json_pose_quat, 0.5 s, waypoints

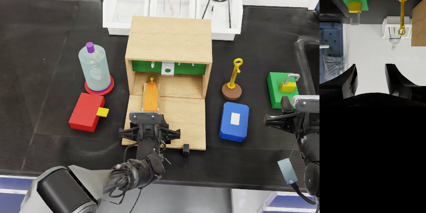R 460 -306 220, 96 -2 -27, 1 100 -1, 40. L 504 46 39, 91 4 -41, -5 100 -1, 51. Camera 17 -17 816, 56 4 -82, 7 -100 0
{"right": {"position": [0.460, -0.306, 0.220], "rotation": [0.603, 0.001, 0.797, -0.009], "gripper": 0.040}, "left": {"position": [0.504, 0.046, 0.039], "rotation": [0.543, -0.022, 0.839, 0.011], "gripper": 0.051}}

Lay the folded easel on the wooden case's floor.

{"right": {"position": [0.460, -0.306, 0.221], "rotation": [0.603, 0.001, 0.797, -0.006]}, "left": {"position": [0.509, 0.038, 0.033], "rotation": [0.548, 0.003, 0.836, 0.001], "gripper": 0.009}}
